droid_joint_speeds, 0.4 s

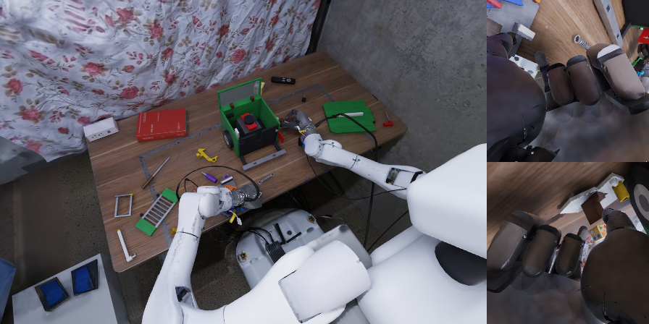R joints -49 -25 -33 -101 2 -46 -42, 633 -194 47, 59 32 -74, -47 88 1, 30, tips -63 -142 232, -62 -182 230, -25 -142 141, -5 -144 132, 11 -151 128. L joints 54 70 20 -124 104 -57 27, 343 174 43, 48 5 -87, 5 -100 -3, 34, tips -72 142 216, -72 188 220, -35 149 126, -22 154 116, -3 163 109. Camera 30 341 963, 46 -23 -86, -45 -89 0

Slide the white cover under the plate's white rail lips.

[0.05, 0.04, -0.03, 0.12, -0.01, 0.07, 0.00, 0.65, 0.000, 0.000, 0.000, 0.000, 0.000, 0.000, 0.000, 0.000, 0.000, 0.000, 0.000, 0.000, 0.000, 0.000, 0.000, 0.00, 0.00, 0.00, 0.00, 0.00, 0.00, 0.00, 0.61, 0.000, 0.000, 0.000, 0.000, 0.000, 0.000, 0.000, 0.000, 0.000, 0.000, 0.000, 0.000, 0.000, 0.000, 0.000]
